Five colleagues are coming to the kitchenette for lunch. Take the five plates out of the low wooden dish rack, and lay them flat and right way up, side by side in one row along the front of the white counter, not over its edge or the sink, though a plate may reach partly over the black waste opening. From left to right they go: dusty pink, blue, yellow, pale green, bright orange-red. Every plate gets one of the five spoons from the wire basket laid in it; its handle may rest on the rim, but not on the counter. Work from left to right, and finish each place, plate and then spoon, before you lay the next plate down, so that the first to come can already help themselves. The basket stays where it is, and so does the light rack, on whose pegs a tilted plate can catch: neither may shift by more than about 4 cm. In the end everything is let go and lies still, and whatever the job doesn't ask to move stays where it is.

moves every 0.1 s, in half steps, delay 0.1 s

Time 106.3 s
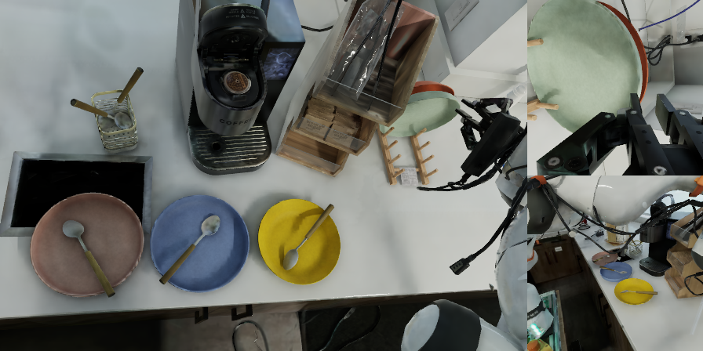C563 R661659379482550585510415552022e594601240

R496498497
hold
hold
hold
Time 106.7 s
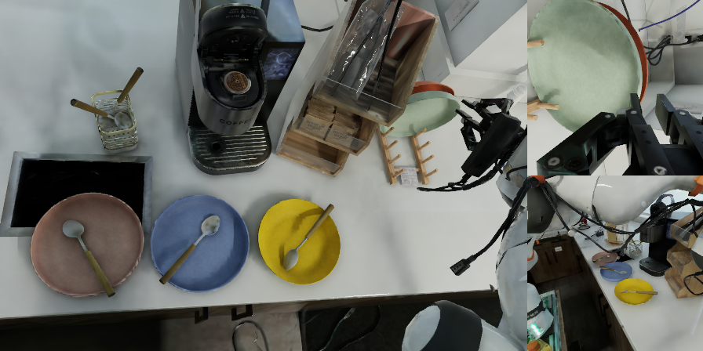C563 R661658379482550585510415552022e594601240

hold
hold
R494512519
R490520535499498498500
R487530551
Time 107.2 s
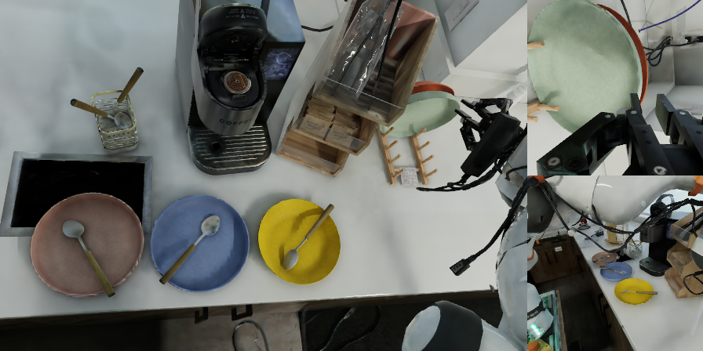C563 R660659379482550585510415552022e594601240

R491538562496498497500
R498538563
R508536560
R512532555
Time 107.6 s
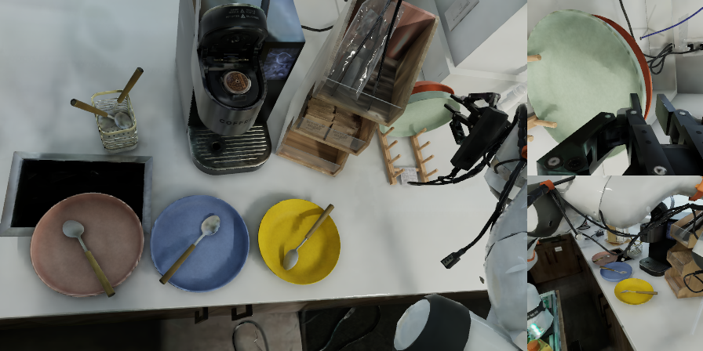C563 R656662384480550584510416553022e593604242

R513530552497502495500
R512528551497502495500
R512528551497502495500
R511524542497502495500
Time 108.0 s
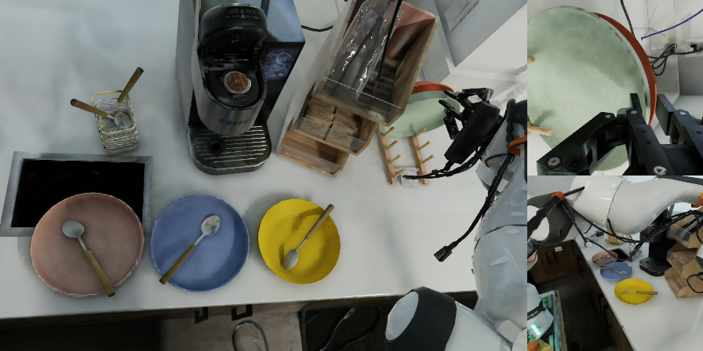C563 R655664389480550584511416553022e594609245

R512520534499502494500
R513516525499502494500
R513514520497502495500
R512512518
